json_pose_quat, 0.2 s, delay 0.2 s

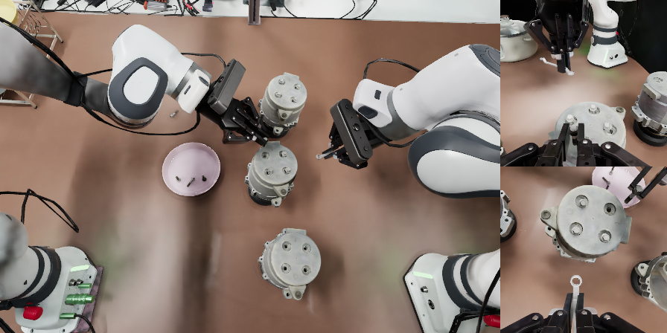R 280 -179 230, 2 37 -93, 93 33 15, 7. L 309 -13 247, -33 -78 -53, -94 34 8, 13. Camera -2 20 838, 37 -1 -93, 2 -100 2
{"right": {"position": [0.280, -0.179, 0.230], "rotation": [0.096, -0.555, -0.810, -0.160], "gripper": 0.007}, "left": {"position": [0.309, -0.013, 0.247], "rotation": [0.414, 0.519, -0.706, 0.248], "gripper": 0.013}}

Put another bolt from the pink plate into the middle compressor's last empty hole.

{"right": {"gripper": 0.000}, "left": {"position": [0.293, -0.019, 0.235], "rotation": [0.424, 0.518, -0.707, 0.229], "gripper": 0.000}}
